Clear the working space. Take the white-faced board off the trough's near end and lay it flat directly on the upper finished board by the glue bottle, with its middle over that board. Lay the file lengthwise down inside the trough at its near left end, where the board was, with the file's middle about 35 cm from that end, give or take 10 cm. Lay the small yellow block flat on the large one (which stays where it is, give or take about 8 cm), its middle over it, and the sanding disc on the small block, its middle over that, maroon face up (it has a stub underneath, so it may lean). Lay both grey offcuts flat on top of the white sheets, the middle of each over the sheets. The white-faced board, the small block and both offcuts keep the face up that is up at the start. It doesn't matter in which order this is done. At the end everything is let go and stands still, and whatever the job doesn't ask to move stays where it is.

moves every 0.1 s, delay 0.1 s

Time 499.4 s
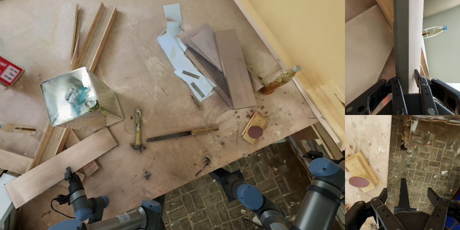C581 R683714217500600500552500415088 L331755202440537570495410543035

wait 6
L501496499
L502490499
L503481499
L503475499500500500466
L505469498500500500469
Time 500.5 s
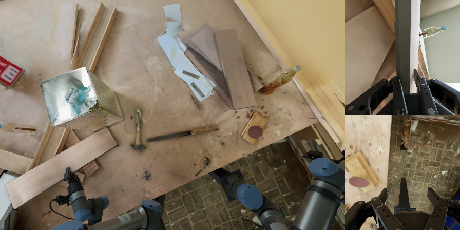C581 R683714217500600500552500415088 L332750201440538570494410543028

L507466498500500501472
L510456497500500501476
L512450497500500501480
L512445497500500501481
L511447498501500501480
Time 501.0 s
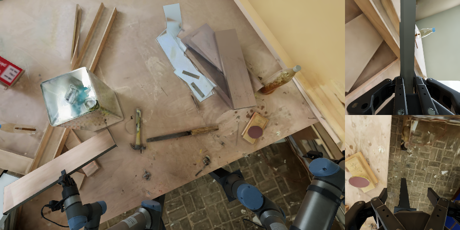C581 R683714217500600500552500415088 L337732200440539570493410544020

L508459499
L506470499
L503486500
L501492500
L500496501
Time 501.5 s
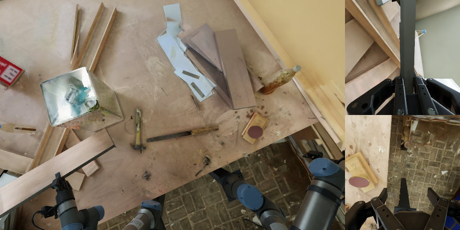C581 R683714217500600500552500415088 L339721200440538570493410543020

L500496500
L500496500
L500496500
L500496501
L500496501
L500496501
L500496500
L500496500
L500497500
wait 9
L501493500500501499490
L502486499501502498490
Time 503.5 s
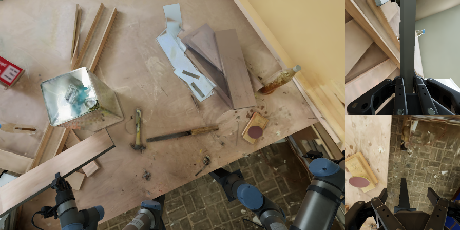C581 R683714217500600500552500415088 L340720200440538570494410543020

L506467496503504496490
L509454494505506494490
L513436495507510492490
L516430497507512490490
L520426505506514491490
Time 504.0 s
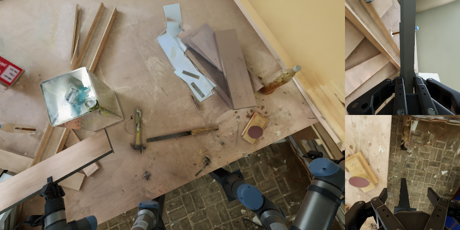C581 R683714217500600500552500415088 L343701198450538578490408538020

L524428511505515493490
L527432522503518496490
L530435527501520497490
L535440535500521499490
L538444538500521499490
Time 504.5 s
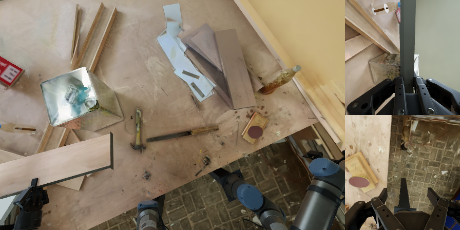C581 R683714217500600500552500415088 L356667207480537591492407536020

L546453541500519499490
L551460542499518499490
L559473541499515499490
L562478541500513500490
L566488540500511499490
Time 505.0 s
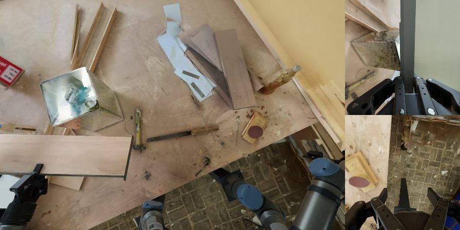C581 R683714217500600500552500415088 L377650224503538593502407538020

L566492540500510500490
L567499538500508499490
L567501537500507499490
L568502537500507499490
L568502538500508499490
